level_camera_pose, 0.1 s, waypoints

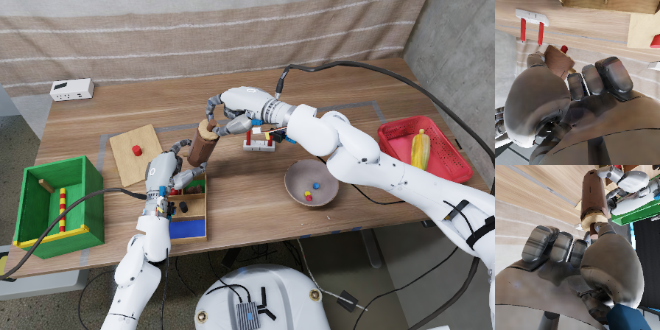R -84 557 474, -57 82 4, 32 26 -91, 15, tips -45 -150 231, -45 -172 231, -20 -142 134, 1 -143 131, 21 -149 124. L -143 708 485, 53 58 61, -56 -30 77, 57, tips -71 133 220, -73 204 220, -32 149 122, -11 150 120, 9 156 113. Camera 850, 0 84 54, 100 0 0
R479639368443582504532526409015t500500500i500500500m500500500r500500500l500500500 L464677371553558561444470577057t500500500i500500500m500500500r500500500l500500500

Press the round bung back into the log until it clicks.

R479641369444583504533526409000 L464677371553558562444470577014
